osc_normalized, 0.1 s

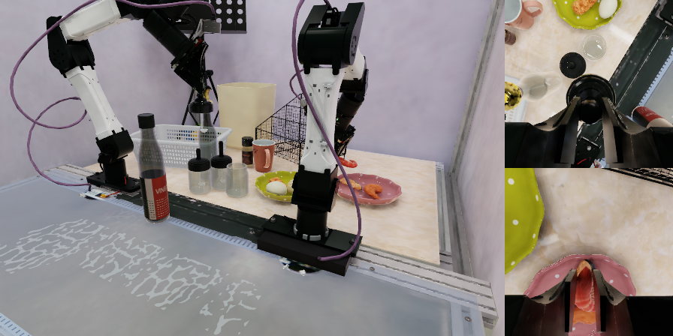R 338 -256 104, 33 42 -85, 93 -27 23, 15. L 96 40 304, 36 -61 -70, -86 -50 -1, 20. Camera -565 -474 383, 82 45 -34, 48 -87 0

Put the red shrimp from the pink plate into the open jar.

[-0.089, 0.107, 0.068, 0.116, 0.030, 0.000, 1.00, 0.000, 0.000, 0.000, 0.000, 0.000, 0.000, 1.00]
